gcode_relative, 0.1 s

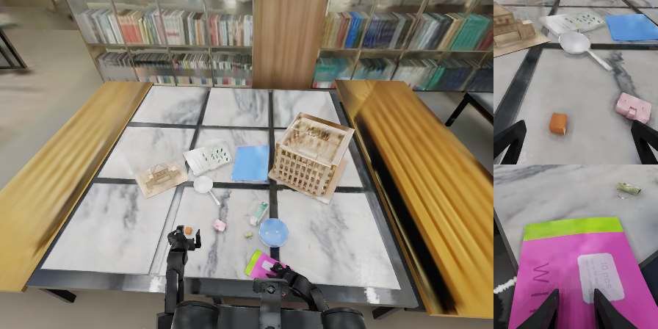R 299 -37 21, 48 70 -53, 83 -56 1, 30. L 432 357 133, 93 -1 -36, 0 -100 2, 99. Camera -107 51 1182, 68 3 -73, 5 -100 0

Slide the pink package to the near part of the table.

T1 G91 G1 X2.1 Y6.5 Z-0.1 A-0.1 B-0.1 C0.6 S29.8
